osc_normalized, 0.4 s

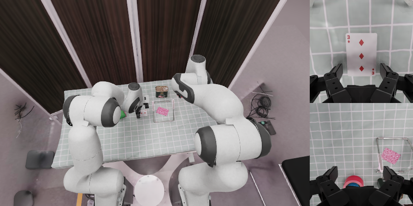R 495 -230 243, 0 0 -100, -9 100 0, 85. L 504 96 18, 0 0 -100, -100 -8 0, 70. Camera -119 -16 1193, 51 -1 -86, -2 -100 0

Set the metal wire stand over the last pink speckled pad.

[-0.001, 0.001, -0.005, 0.001, 0.003, 0.003, -1.00, -0.003, 0.011, 0.403, -0.002, -0.002, -0.001, -0.65]
